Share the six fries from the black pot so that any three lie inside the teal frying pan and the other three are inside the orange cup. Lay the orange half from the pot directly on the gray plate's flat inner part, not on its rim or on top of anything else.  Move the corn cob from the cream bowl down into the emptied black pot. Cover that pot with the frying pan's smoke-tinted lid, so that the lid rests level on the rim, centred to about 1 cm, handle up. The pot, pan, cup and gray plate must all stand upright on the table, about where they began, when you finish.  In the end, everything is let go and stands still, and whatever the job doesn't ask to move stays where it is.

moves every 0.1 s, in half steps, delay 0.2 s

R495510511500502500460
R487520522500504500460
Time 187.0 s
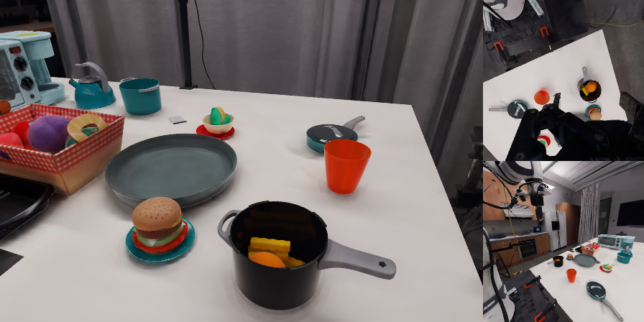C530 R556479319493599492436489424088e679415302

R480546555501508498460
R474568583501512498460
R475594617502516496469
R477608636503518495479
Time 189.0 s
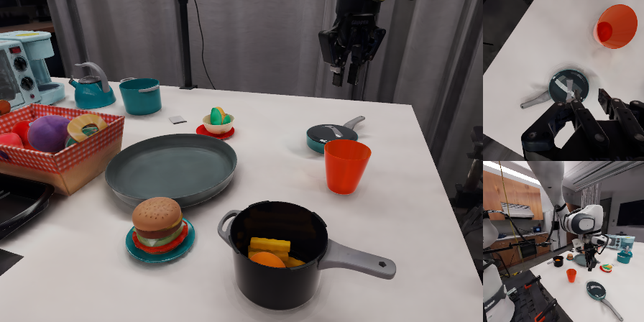C530 R547549403497600498408497460034e614407343

R484566581504512497500
R494546557504508497500
R498526535503506499500
R497510523
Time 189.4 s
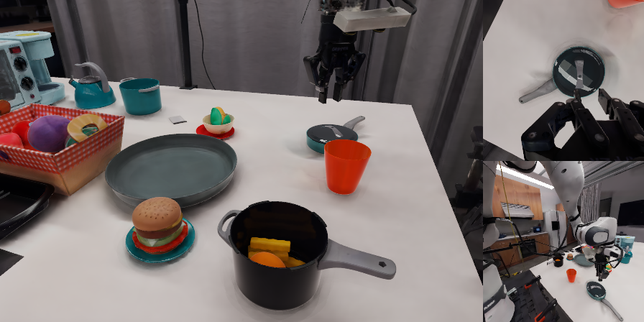C530 R545562417499600499406499466034e604415356

R496500518
R495498515
R496498513
R496498512
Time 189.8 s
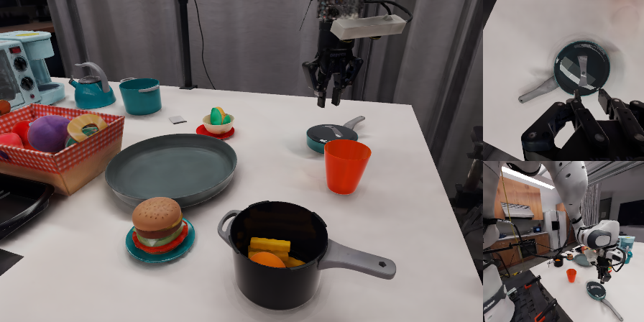C530 R545564419499600499406499467034e602417358

R497500510
R498502508
R500502504
hold
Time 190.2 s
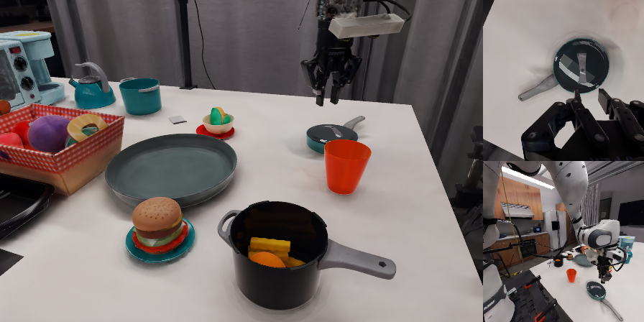C530 R545563420499600499405499468034e602417358

hold
hold
hold
hold
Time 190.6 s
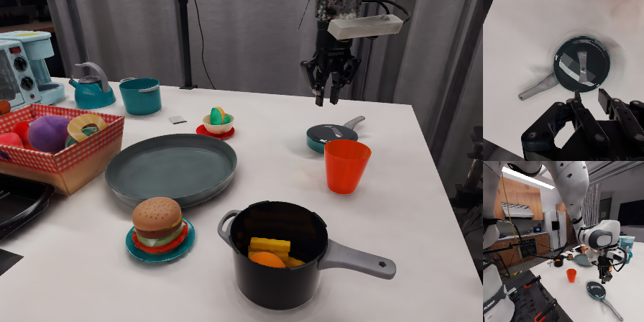C530 R545564420500600500405499468034e602418359

R500510491500496500500
R502520483500492500500
R505536467500488500500
R509550455500484500500
R509554455500486500500
R509554464500488500500
R508542475499490502500
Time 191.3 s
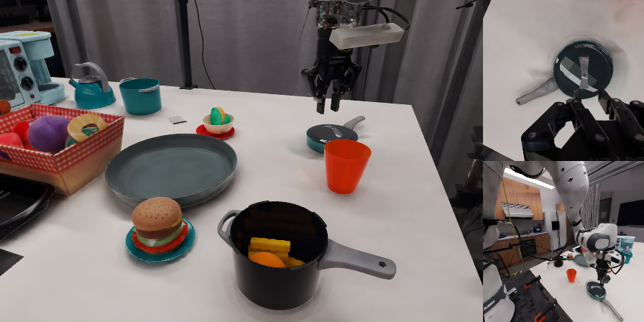C530 R546569418500600500406500466034e600419360

R509532482499492502500
R510522485499492502500
R509516487501494503500
R506508487501494503500
